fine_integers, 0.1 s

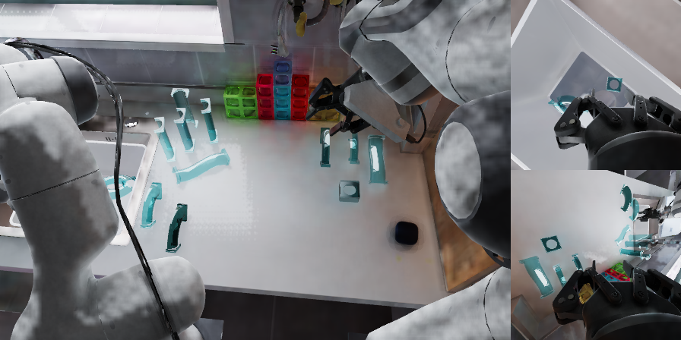R 469 -53 401, 0 57 -82, 18 81 56, 64. L 346 627 110, -15 -22 -96, -60 79 -9, 69. Camera -106 -12 1117, 53 11 -84, 10 -99 -6
46947,-5324,40071,-2675,-29319,-9165,6398,34629,62683,11025,9144,-27655,2417,6933

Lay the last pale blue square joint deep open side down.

46950,-5316,40086,-2687,-29312,-9192,6425,34725,63908,10198,7682,-27954,1218,6969
